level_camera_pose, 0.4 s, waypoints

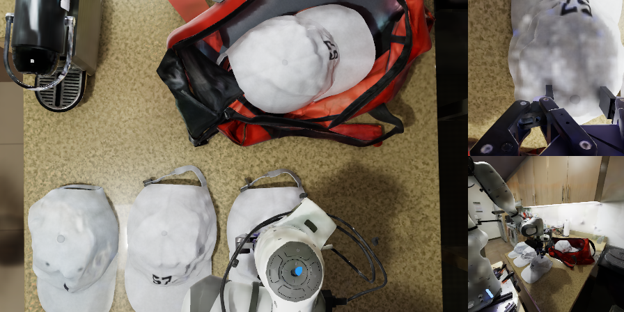R 73 1033 -118, 0 100 0, -100 0 -3, 53. Camera 1155, 0 100 3, 100 0 0
R518758221500600500400500497053

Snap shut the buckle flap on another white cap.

R517750221500600500401500489052
